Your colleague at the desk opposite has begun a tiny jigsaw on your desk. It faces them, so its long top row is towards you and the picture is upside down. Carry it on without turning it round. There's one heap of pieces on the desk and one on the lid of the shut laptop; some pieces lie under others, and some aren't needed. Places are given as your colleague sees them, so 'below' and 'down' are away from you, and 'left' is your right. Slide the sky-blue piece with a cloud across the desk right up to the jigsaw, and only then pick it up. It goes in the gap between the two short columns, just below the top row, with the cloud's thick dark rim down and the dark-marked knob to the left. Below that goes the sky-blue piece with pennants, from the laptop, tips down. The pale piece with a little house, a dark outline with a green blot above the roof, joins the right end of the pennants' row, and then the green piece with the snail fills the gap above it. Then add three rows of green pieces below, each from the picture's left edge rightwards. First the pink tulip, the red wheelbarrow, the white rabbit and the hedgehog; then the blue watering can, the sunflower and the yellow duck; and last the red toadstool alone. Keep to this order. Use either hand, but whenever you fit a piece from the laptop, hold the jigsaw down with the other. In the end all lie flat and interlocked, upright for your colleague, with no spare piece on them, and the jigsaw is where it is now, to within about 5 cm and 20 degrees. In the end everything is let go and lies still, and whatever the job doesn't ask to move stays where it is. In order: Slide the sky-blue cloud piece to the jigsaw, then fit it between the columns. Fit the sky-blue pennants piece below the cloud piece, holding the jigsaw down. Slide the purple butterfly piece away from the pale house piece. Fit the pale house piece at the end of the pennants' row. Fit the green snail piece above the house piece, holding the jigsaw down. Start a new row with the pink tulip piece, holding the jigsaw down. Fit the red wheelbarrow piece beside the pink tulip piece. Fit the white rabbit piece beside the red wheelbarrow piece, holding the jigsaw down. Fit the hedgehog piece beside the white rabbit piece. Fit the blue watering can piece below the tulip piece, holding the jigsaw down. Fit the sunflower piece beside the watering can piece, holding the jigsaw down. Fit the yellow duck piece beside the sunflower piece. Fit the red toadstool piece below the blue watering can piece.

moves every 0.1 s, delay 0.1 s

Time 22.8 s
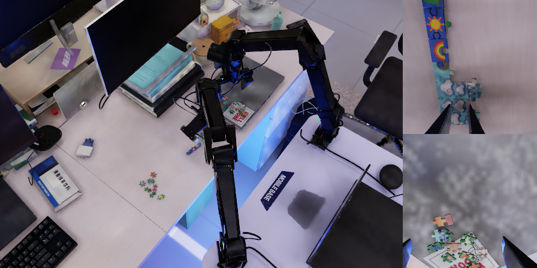C556 R532789496503600499596498528088 L509796453499600497435502576017

L500496499
L500498499
L501498500
L500498500
L500498500
L500498500
L500498500
hold
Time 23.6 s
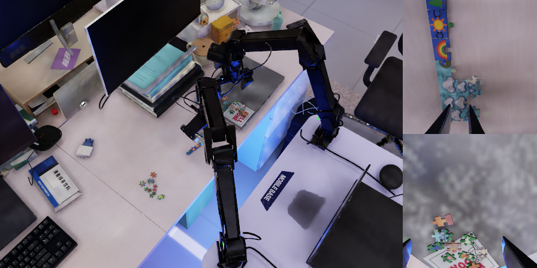C556 R532789496503600499596498528088 L509795453499600496435502576017

hold
hold
hold
R500500500500500500460 L500498500499504500483
R500499500500500500460 L500496499498507501483
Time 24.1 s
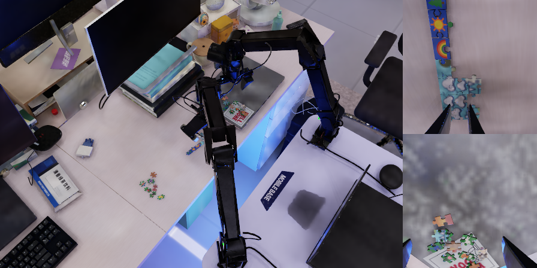C556 R532789496503600499596498528081 L509794453499600497435502576012

R500500500500500500460 L498496497496515504494
R500500500500500500474 L497500494494522507500
R500500500500500500486 L495501491493531510500
L493501490493537512500
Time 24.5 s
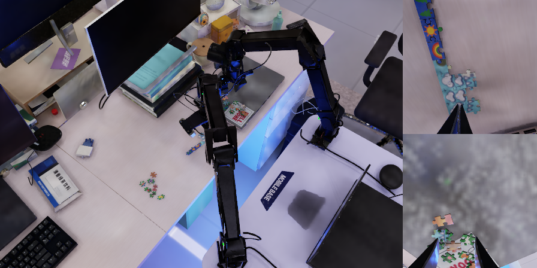C556 R532789496503600499596497528032 L508791452494600495451502587000

R495500494 L489500489494544515500
R491500488 L487497490497548517500
R487508484499500499500 L486496491502552519500
R487518483 L485497492504554520500
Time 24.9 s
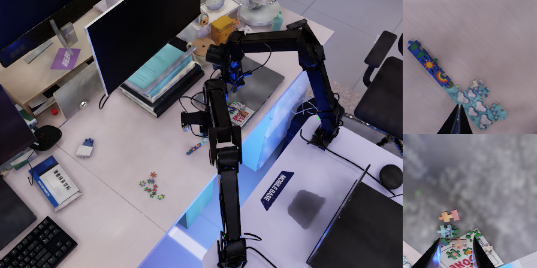C556 R530789493502600499596498528030 L507792444476597496502505600000

R492516490 L484497494508556520500
R496507496 L483497495511557520500
R499502500 L483497497515557517500
L483496499517556515500
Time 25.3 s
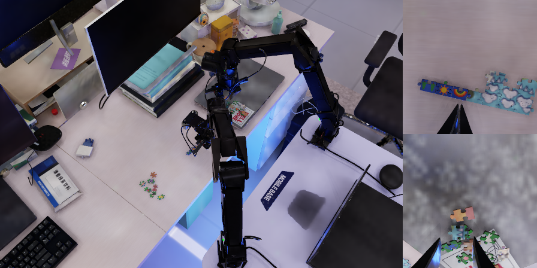C556 R527793490504600499596497529030 L503793435465590526565503576000

L486496500519554512500
L489495500520553510500
L492496501519549507500
L495496501518545505500
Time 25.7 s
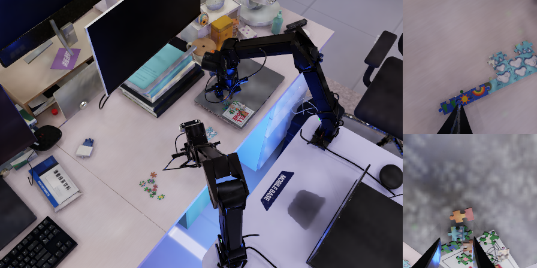C556 R527793490503600499596497528030 L494795428486578560597500523000

L497498500516538503500
L500501500514533501500
L502504500510524500500
L502503502507518500500
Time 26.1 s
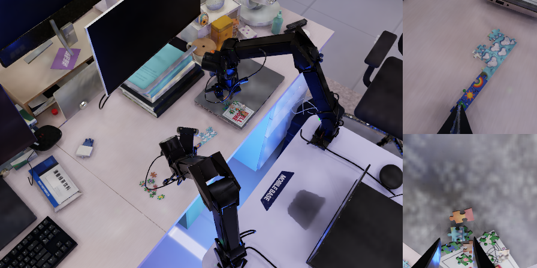C556 R527793490504600499596497528030 L490795427514566573598500481000

L503502502504510500500
L503501501503505500500
L502501502
L502501502
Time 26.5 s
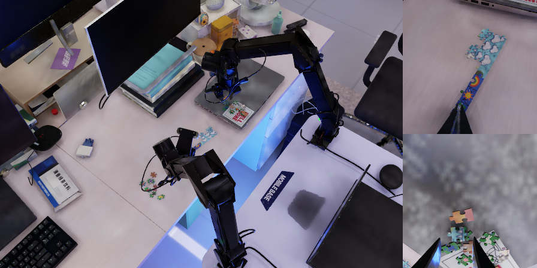C556 R527793490504600499596497528030 L490796427522563574595501470000

L501501502
L501501502
hold
hold
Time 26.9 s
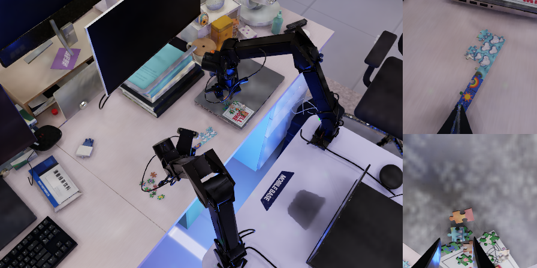C556 R527793490504600499596497528030 L490796428523562575595501469000

hold
hold
R500503500
R500506499500500501500
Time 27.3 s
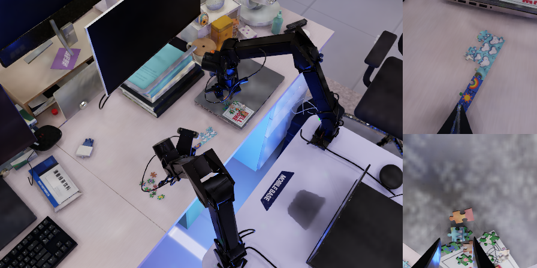C556 R527793490504600499596497528030 L490796428523562575595501469000

R500506499
R499505500
R498505501
R499504500
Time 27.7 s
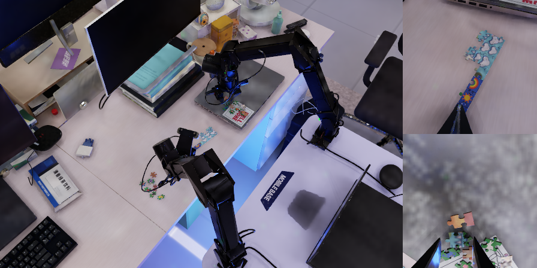C556 R528796490503600499596498528030 L490796428523562575595501469000

hold
hold
hold
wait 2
R500500500500500501486
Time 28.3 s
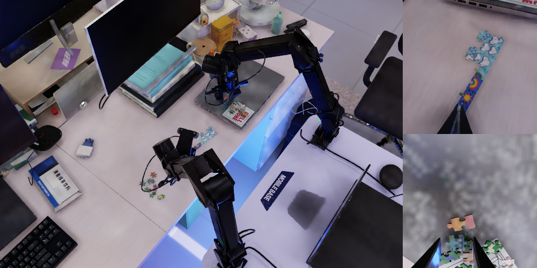C556 R528797490503600499596498528029 L490796428523562575595501469000

R500500500500500501486
R498500500500500501491
R497500500500500501494
R498500500500500501494
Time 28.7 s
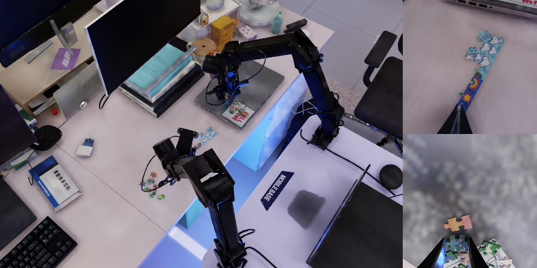C556 R528797490503600499596497528021 L490796428523562575595501469000

R498500499500500501494
R498500500500500501504
R498500500
R498500500
R498500500
R498498500 L499504500
R498496500 L498509500499500501500
R498492499 L498508500
R498489500 L498505500
R498487496500507500500 L498503500
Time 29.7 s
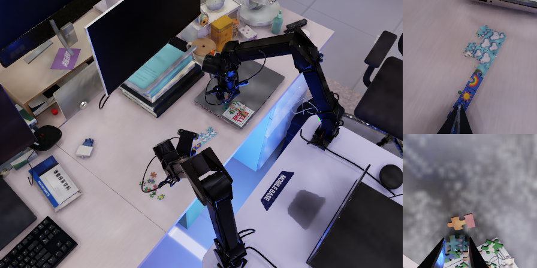C556 R527796490502600498596498528021 L490799428524563574595501468000

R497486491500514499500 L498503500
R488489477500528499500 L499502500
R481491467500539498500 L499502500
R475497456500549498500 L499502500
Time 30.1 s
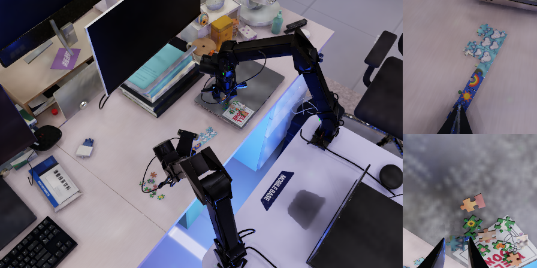C556 R524792484501600498600499506021 L490799428524563574595502468000

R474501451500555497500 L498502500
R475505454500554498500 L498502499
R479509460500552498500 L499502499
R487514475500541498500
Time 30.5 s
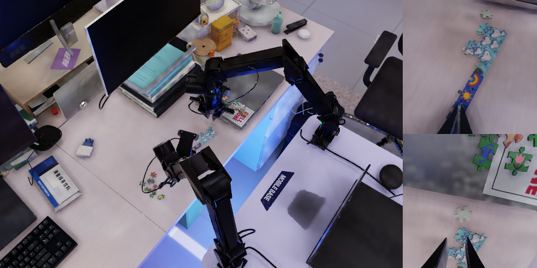C556 R515794462501600498585498447016 L490800428524563574595502468000

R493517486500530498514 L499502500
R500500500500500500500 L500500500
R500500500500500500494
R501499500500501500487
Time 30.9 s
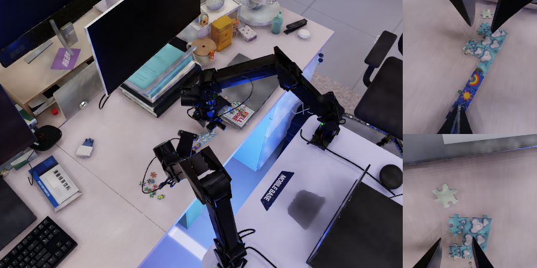C556 R512799455502600497568496427025 L490800428524562574595502468000

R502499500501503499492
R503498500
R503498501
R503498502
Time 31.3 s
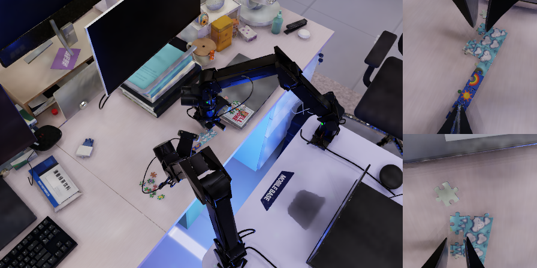C556 R512799455501600496567497426016 L490800428524562574595502468000

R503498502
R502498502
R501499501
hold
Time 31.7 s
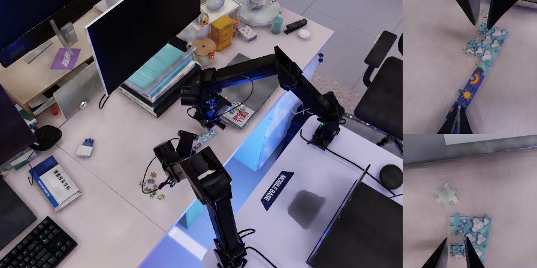C556 R512799455502600497567497426016 L490800428523563574595502469000

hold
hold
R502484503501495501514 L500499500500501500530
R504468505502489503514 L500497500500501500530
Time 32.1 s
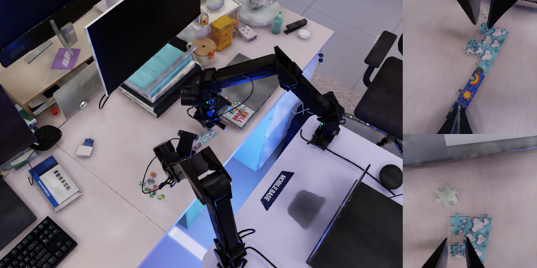C556 R512798455502600498567497426018 L490800428523563574595502469004

R511461514504477506508 L500494500500500499522
R516461522506467509500 L500491501
R525471533507457512500 L505487511495500502500
R528478540507451515500 L511486519489500505500
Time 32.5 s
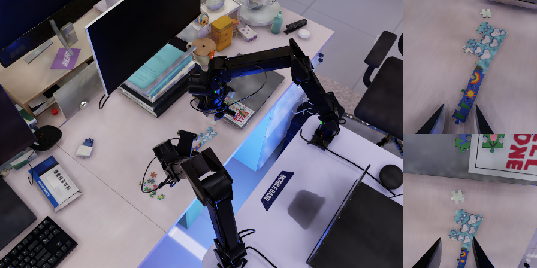C556 R518786462495600501586505449028 L490798427523565573595501469029

R530482545504445518500 L527490539477499508500
R530485545501441520500 L538496553468497509500
R530490542498441520500 L545503558462496510500
R528494538496442520500 L544511552459494511500
